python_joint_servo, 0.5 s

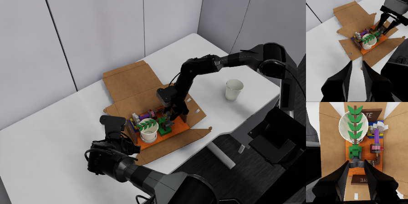R joints 37 113 -80 20 51 -53, 304 -1 90, 1 37 -93, 98 -19 -7, 39. L joints 15 70 -39 -45 52 85, 267 245 171, 45 -46 -77, -72 -70 0, 26. Camera -128 424 879, 51 -40 -76, -62 -79 0
right.servo_j([0.654, 1.970, -1.396, 0.343, 0.892, -0.928])
right.gripper.move(0.039)
left.servo_j([0.258, 1.214, -0.680, -0.793, 0.913, 1.489])
left.gripper.move(0.026)

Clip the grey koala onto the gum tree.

right.servo_j([0.669, 2.006, -1.430, 0.345, 0.896, -0.907])
right.gripper.move(0.000)
